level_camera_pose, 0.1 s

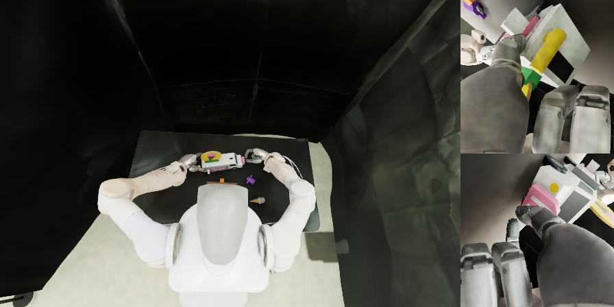R 125 1185 541, -77 62 -11, -1 -19 -98, 6, tips -39 -90 193, -38 -101 192, -22 -78 98, -3 -80 91, 16 -86 80. L -149 1138 479, 58 81 9, -17 2 99, 73, tips -54 57 198, -54 146 198, -25 79 97, -3 80 94, 15 86 83. Camera 1219, 2 90 44, 100 -2 0
R531796385423562489499481402006t500500500i500500500m500500500r500500500l500500500 L463784370558581509483502599073t500500500i500500500m500500500r500500500l500500500

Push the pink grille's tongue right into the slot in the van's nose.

R531797385422562489498480402006 L463784370558581509483502599054t500499500
